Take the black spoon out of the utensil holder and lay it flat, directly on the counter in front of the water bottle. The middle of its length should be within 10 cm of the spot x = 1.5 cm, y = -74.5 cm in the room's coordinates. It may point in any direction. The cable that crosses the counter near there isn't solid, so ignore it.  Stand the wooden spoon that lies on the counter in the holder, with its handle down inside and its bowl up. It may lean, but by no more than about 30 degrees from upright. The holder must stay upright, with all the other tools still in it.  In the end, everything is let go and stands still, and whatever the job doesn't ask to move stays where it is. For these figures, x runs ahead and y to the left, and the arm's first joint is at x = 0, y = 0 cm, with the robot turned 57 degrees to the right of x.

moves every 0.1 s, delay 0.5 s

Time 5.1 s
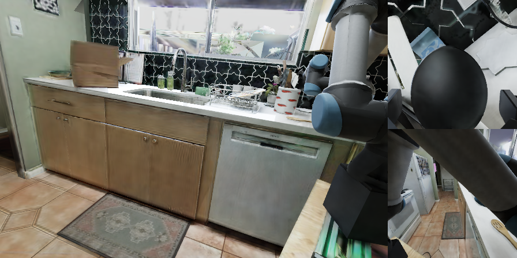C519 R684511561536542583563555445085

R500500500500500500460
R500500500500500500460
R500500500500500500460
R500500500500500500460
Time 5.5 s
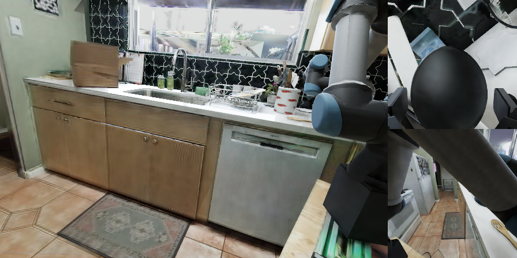C519 R684511561536542583563555445060

R500500500500500500460
R500500500500500500460
hold
hold
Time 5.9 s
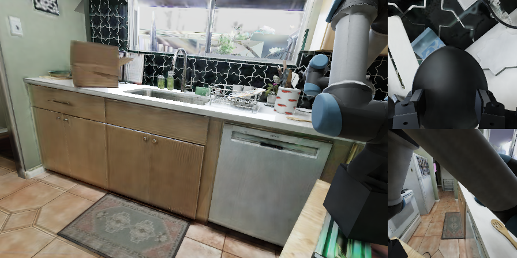C519 R684511561536542583563555445041

hold
hold
R497496501499500497490
R495492502497501494490
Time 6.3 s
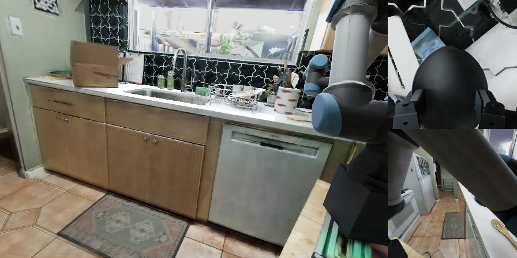C519 R684511561536542583563555445041

R490484505494502489490
R487477506492502484490
R486470507490503482490
R486464506490503481490
R495453500492502484490
R503443495494501488490
R510434489496500492490
R515429485497500495490
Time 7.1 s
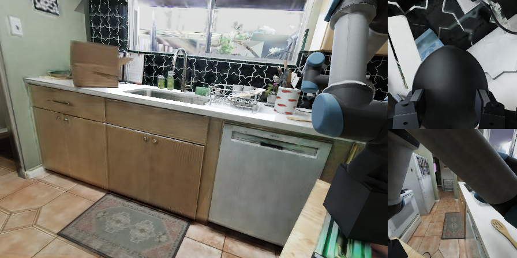C519 R681508562542544580567544440041

R516424481498500497490
R516422477
R515421475
R514420474
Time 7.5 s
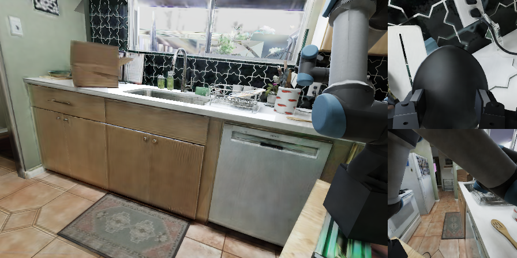C519 R680498562548544576570533437041

R513425476
R512429479
R511439483
R510447486
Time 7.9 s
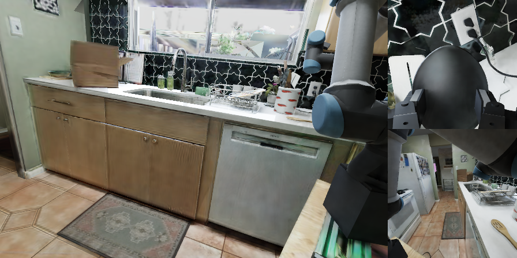C519 R684482558549545575571530436041

R508458489
R506467492
R504477494
R503484496
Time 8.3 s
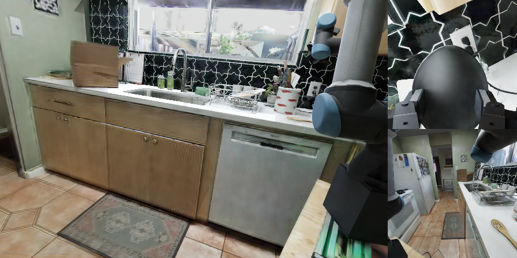C519 R687465552549545575571530436041

R502489497
R501491498
R501493498
R500494499
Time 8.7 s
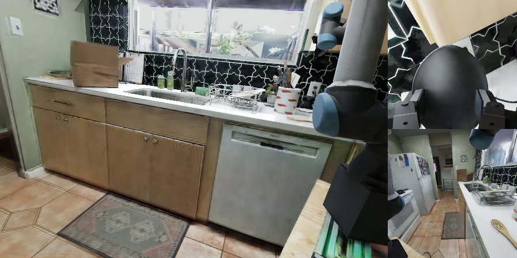C519 R689457550549545575571530436041

R500496499
R500498500
hold
hold
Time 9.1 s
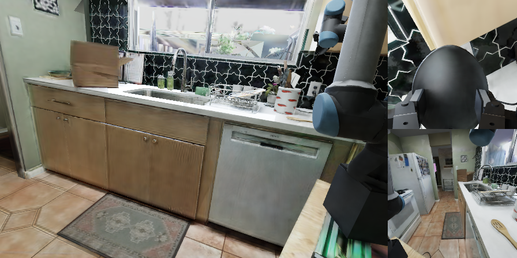C519 R689455550549544575571530436041

hold
hold
R505498496496496498490
R511495492493492496490
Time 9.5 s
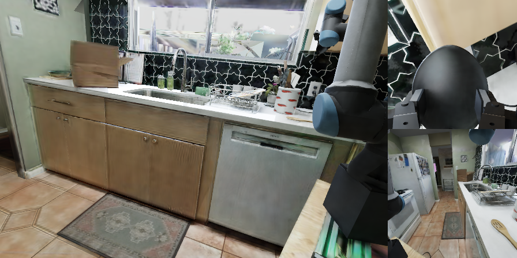C519 R689454549549544575571530437041

R522498483483483492490
R532501476475475488490
R536521472468468485490
R538540471463463483490
R537557471461461482490
R537568471460459482490
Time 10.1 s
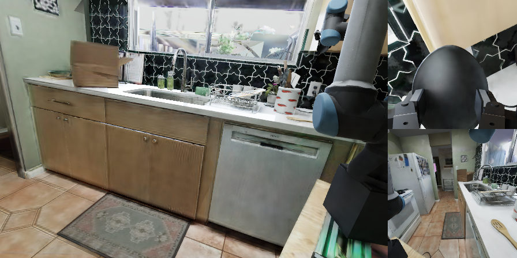C519 R691453548546546576574526438041

R537573471459458482490
R537577471459458482490
R537579471458458482490
R538580471458458482490
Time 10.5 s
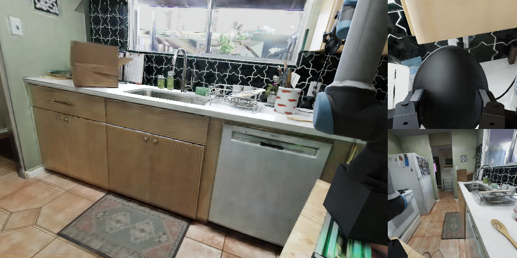C519 R700459542533562571590500457041

R538581471457458482490
R539581471457458482490
R539581471457458482490
R539581471457458482490
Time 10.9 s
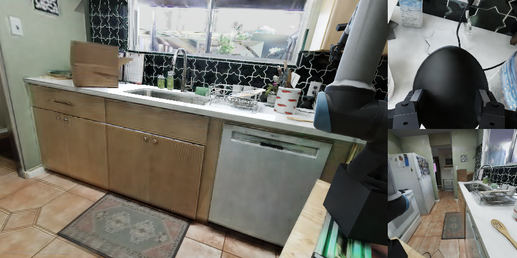C519 R708476535522580556597477494041

R539580471457458482490
R539580471456458481490
R538580472457459482490
R538580473459460482490
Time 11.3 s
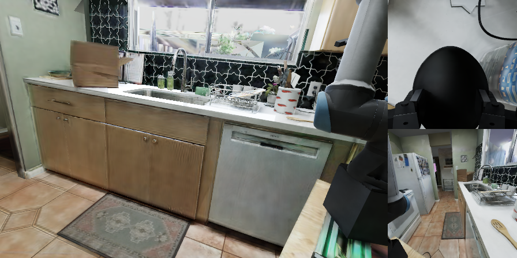C519 R717495528520593532587468537041

R535581476465466485490
R532583479471472488490
R528586483480481492490
R525589486487488495490
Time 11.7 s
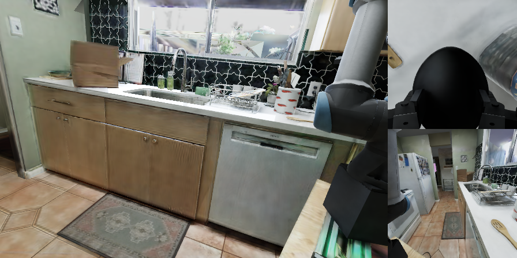C519 R727513521528596506563477574041

R518582490492493498490
R513575492495497499490
R508562494497499500490
R504551495
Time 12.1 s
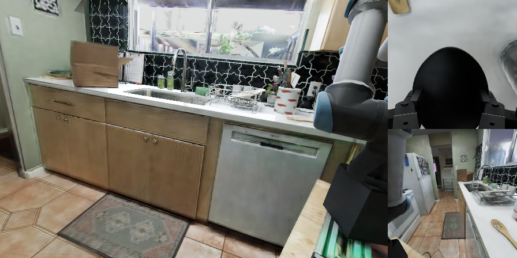C519 R736532515541591489538494592041

R501539496
R500529497
R499521497
R499514497
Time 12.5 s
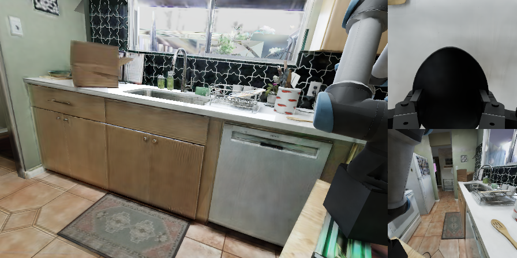C519 R741551513543589486533499594041

R499510497
R499508497
R499507497
R499507497
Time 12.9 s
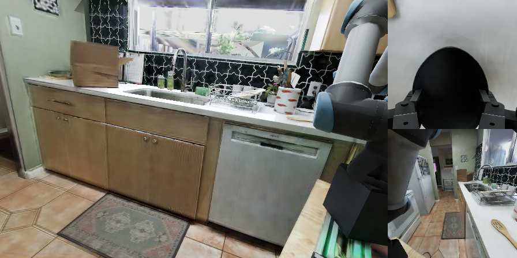C519 R741557513543589486533499594041

R499506497
R499504498
R500503499
hold
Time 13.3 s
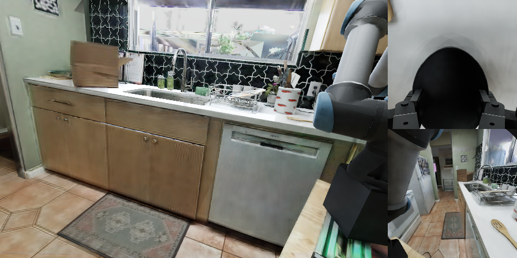C519 R741558513543589486533499594041

hold
hold
hold
R500498501
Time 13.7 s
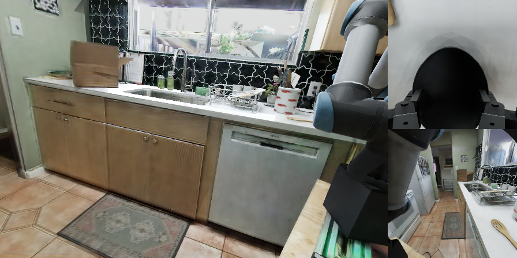C519 R741560512543589485533500594041

R500498501
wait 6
R500499500500500500533
R500499500500500500533
R500499500500500500533
R500499500500500500533
R500499500500500500531
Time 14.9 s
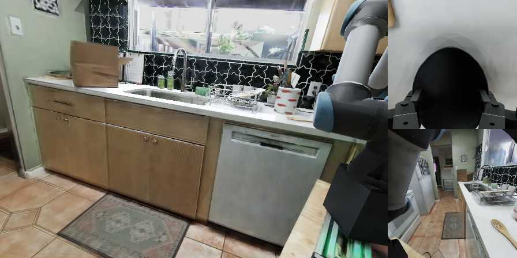C519 R741560512543589485533500594041

R500499500500500500516
hold
hold
hold
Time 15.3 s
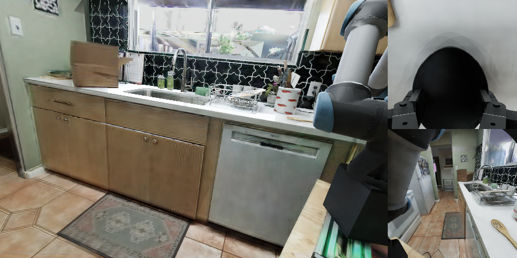C519 R741560512543589485533500594066

hold
hold
hold
hold
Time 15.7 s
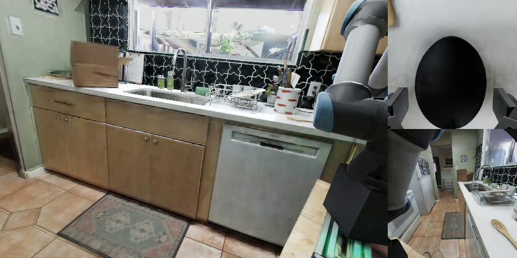C519 R741560512543589485533500594074

hold
R499491500
R498483500
R494463501
R491447502
R474446504500499499500
R459450505500498498500
R436466506499498496491
R418481507499497495491
R404494508498497494486
R395502508498497494486
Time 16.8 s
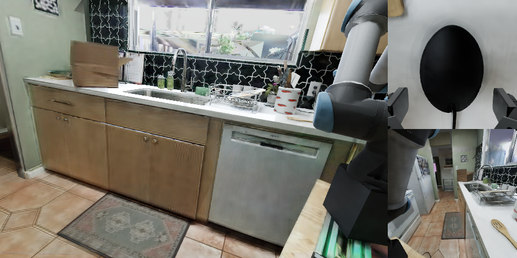C519 R739551513543589485533500594074

R391506508498497493485
R389508507498497493489
R390508507498497493487
R391509507498497493489
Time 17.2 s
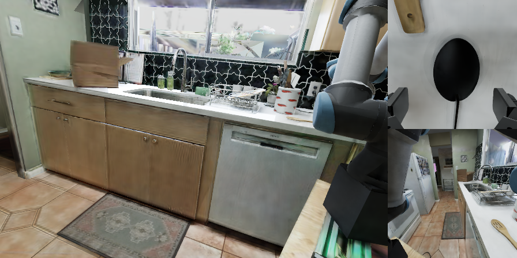C519 R724543515546588485532499595069

R401508506498497494490
R411508505498498495492
R432508503498498496494
R449507502498499497500
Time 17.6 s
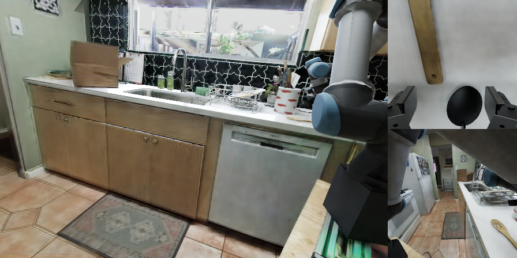C519 R698544519551585485529499596056

R467506501
R481505500
R490505500
R495505500
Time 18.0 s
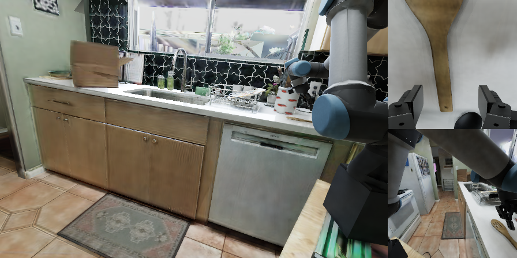C519 R675545521555582485527499596047

R497505499
R498504499
R499504499
R500503499
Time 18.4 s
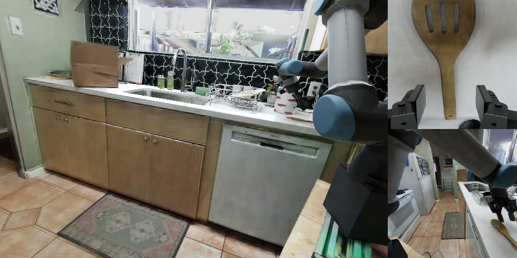C519 R667545521557581485527499596045

R500502500
hold
hold
hold
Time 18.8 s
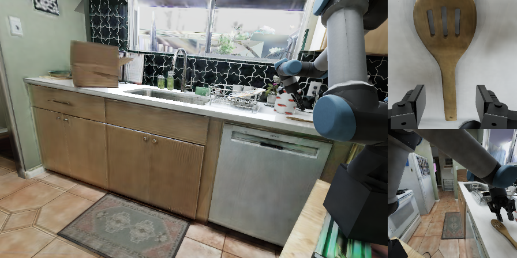C519 R667546521557581485527500596045

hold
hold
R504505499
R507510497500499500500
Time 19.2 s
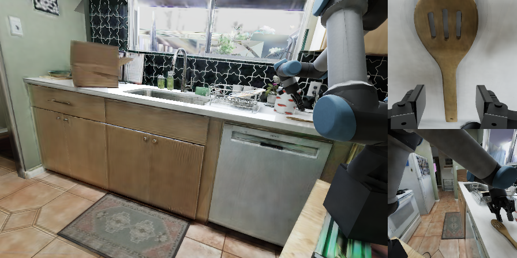C519 R666546521557581484527500596045

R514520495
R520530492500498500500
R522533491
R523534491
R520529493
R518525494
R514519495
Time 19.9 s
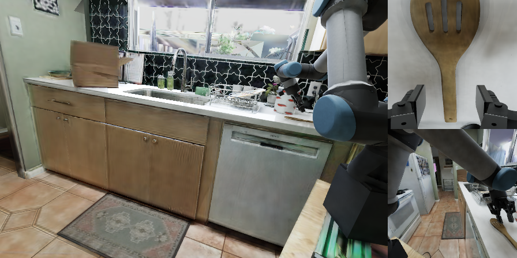C519 R668549521557581485526500597045

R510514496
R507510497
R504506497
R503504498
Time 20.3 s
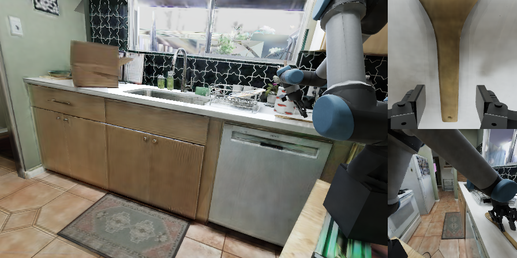C519 R673556519557581486525500597045

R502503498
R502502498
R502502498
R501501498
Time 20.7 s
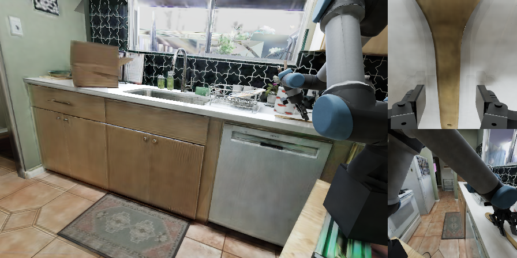C519 R675559519557581486525500597045

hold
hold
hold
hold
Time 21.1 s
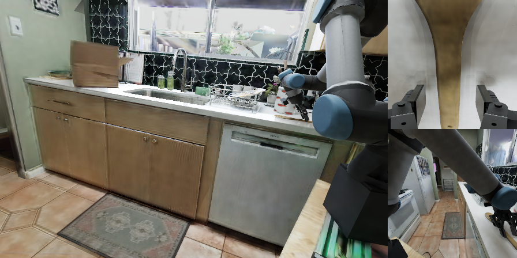C519 R676560518557581486525500597045

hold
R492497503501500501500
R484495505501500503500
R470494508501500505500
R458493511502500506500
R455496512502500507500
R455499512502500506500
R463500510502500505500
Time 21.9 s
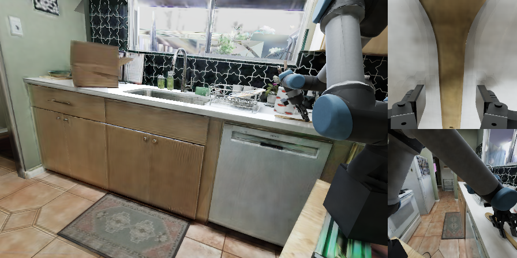C519 R675560518557581485525500597045

R471500508502500504500
R481501506
R488501504
R493500503
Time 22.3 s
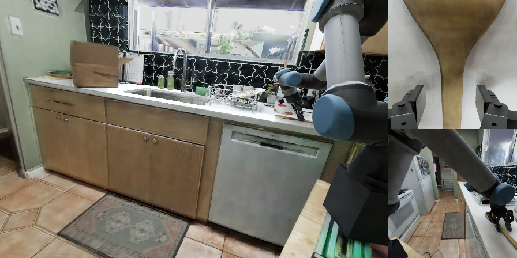C519 R665560521552584486525500597045

R495500502
R497500502
R497500501
hold
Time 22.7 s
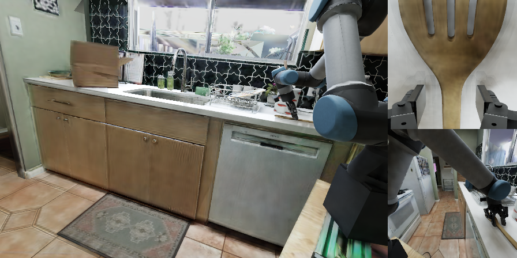C519 R660560522550586487525500597045

hold
hold
hold
hold
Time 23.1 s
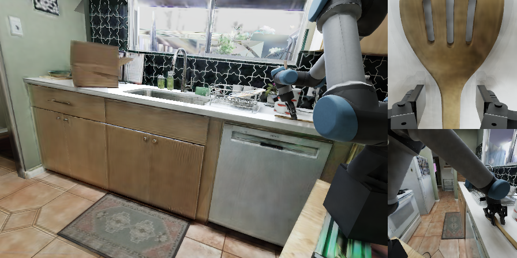C519 R659560522550586487525500597045

R501500500500500500460
R501500500500500500460
R501500500500500500460
hold
R501500500500500500464
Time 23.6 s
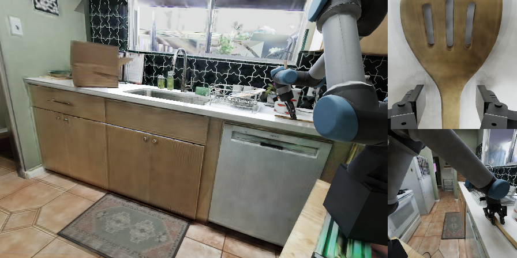C519 R659560522550586488525500597045

R501500500500500500471
R501500500500500500471
R501500500500500500471
hold
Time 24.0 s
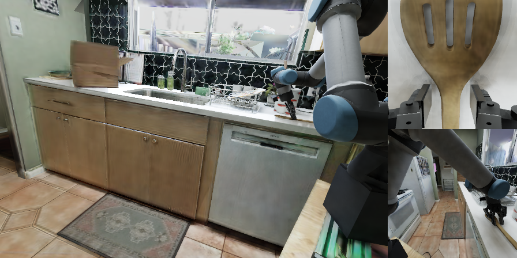C519 R659560522550586488525500597029

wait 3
R500492500501501501490
R500483500
R499463501506505504490
R499443502510507507490
R499426505519514513490
R500414508527519519490
R500408510534524524490
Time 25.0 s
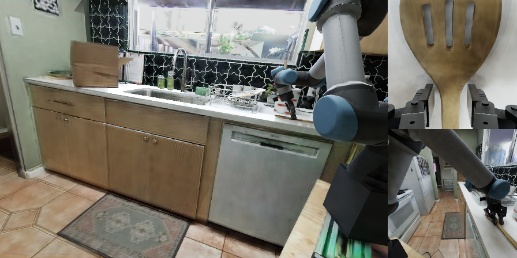C519 R659559522549586488525500597029

R501404512539528527490
R501402513542530529490
R501401514543531530490
R501400514544532531490
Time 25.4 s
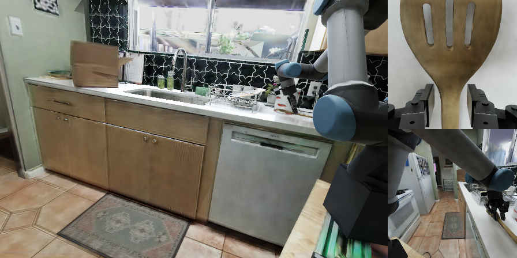C519 R659547523542590493533492594029

R501399514544532531490
R501399514544532531490
R501399514544531531490
R501399513544531531490
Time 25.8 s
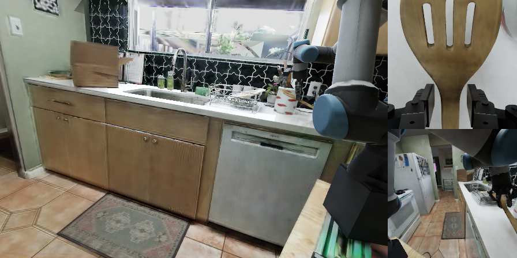C519 R659525526523596517557473577029

R502399513544531531490
R502405517542529530490
R503412521540528529490
R504430532535523525490
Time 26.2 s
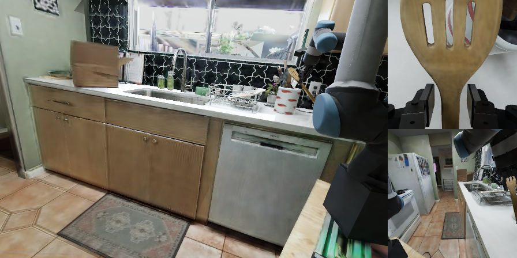C519 R660498531508585551585467542029

R504446542529520521490
R504465548522515516490
R504478552517511512490
R503488545512508508490
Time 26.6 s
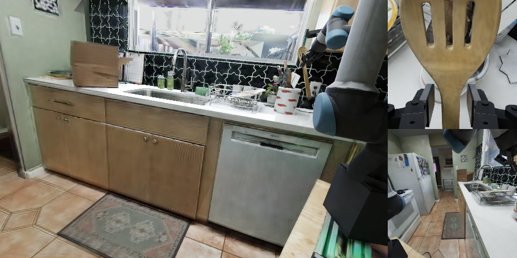C519 R661476536506563577598480508029

R502493536508505505490
R501496524505503503490
R500497515503502502490
R499498508
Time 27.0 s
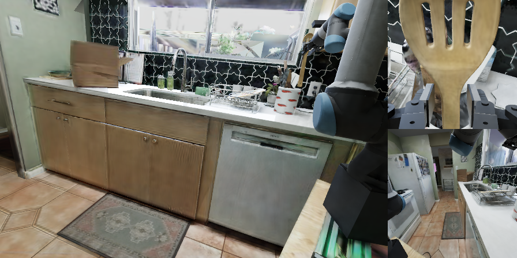C519 R663466546510547588599494492029

R498498504
R498498502
R498498501
R498498501
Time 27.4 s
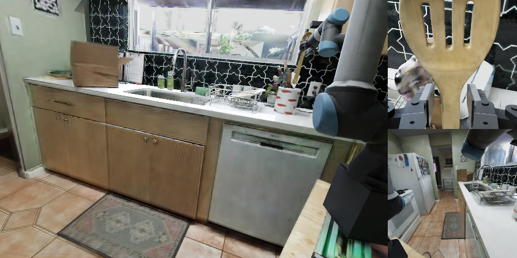C519 R664465553512543590599498488029

R498499501
R499499500
hold
hold
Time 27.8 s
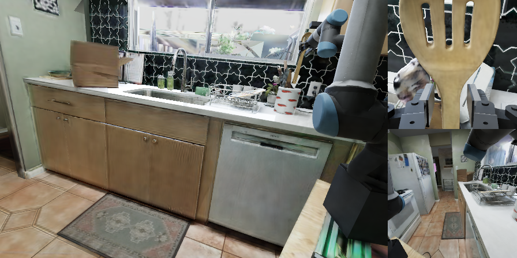C519 R664465554512543590599499488029

hold
R501506500
R501512500
R501524500
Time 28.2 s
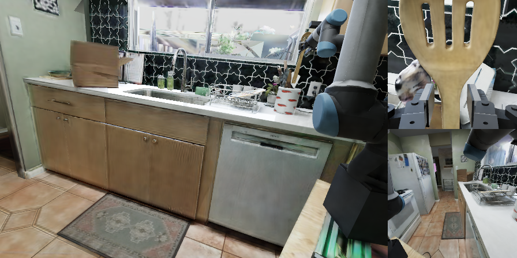C519 R663465554512542590599499488029

R501534500
R501544500
R501550501
R501554501
R501557501
R501557502
R501557502
